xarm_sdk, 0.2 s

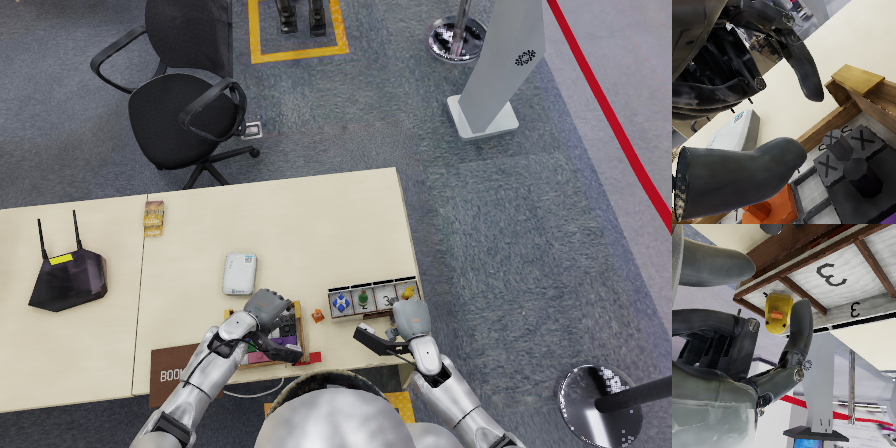R 395 -162 79, 21 8 -97, 92 33 23, 30, tips -50 146 34, -14 180 84, -19 120 31, -40 123 35, -59 115 34. L 417 134 54, 19 -2 -98, -76 63 -16, 32, tips 44 -118 89, 41 -156 120, 16 -111 61, -1 -116 67, -23 -112 66. Camera 35 -6 1305, 46 -1 -89, -6 -100 -2
right.set_servo_cartesian([395.3, -162.1, 78.5, 166.8, -0.1, 109.8])
right.set_gripper_position(425)
right.move_thumb(-50.2, 146.0, 33.6)
right.move_index(-13.5, 179.7, 84.1)
right.move_middle(-19.2, 120.3, 30.5)
right.move_ring(-39.7, 123.0, 35.3)
right.move_little(-58.9, 115.1, 34.3)
left.set_servo_cartesian([416.7, 133.8, 54.1, -170.8, 5.7, -128.9])
left.set_gripper_position(305)
left.move_thumb(44.2, -118.4, 89.0)
left.move_index(40.6, -155.6, 120.2)
left.move_middle(16.1, -110.7, 60.6)
left.move_ring(-1.3, -115.6, 67.1)
left.move_little(-22.6, -112.3, 65.9)

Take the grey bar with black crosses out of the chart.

right.set_servo_cartesian([395.3, -162.1, 78.6, 166.8, -0.1, 109.8])
right.set_gripper_position(472)
right.move_thumb(-50.0, 146.2, 33.6)
right.move_index(-13.5, 179.4, 84.1)
left.set_servo_cartesian([418.7, 130.6, 53.0, -170.8, 5.7, -130.0])
left.set_gripper_position(287)
left.move_thumb(44.2, -118.4, 89.1)
left.move_index(40.6, -155.7, 120.2)
left.move_middle(16.1, -110.8, 60.6)
